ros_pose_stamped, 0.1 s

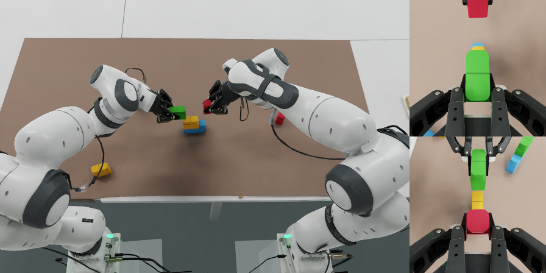R 436 -31 179, -5 64 -77, 100 8 0, 31. L 428 87 144, 5 -65 -76, -100 -6 0, 31. Camera -180 0 1181, 44 -2 -90, -1 -100 2
right_pose: {position: {x: 0.4360, y: -0.0305, z: 0.1795}, orientation: {x: -0.637, y: -0.691, z: -0.233, w: 0.250}}
right_gripper: {position: 0.0309}
left_pose: {position: {x: 0.4282, y: 0.0871, z: 0.1438}, orientation: {x: 0.684, y: -0.642, z: 0.254, w: 0.235}}
left_gripper: {position: 0.0311}

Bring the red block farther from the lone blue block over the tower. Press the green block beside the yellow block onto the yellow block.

right_pose: {position: {x: 0.4343, y: -0.0316, z: 0.1795}, orientation: {x: -0.637, y: -0.691, z: -0.232, w: 0.250}}
right_gripper: {position: 0.0000}
left_pose: {position: {x: 0.4292, y: 0.0794, z: 0.1409}, orientation: {x: 0.690, y: -0.637, z: 0.252, w: 0.235}}
left_gripper: {position: 0.0000}
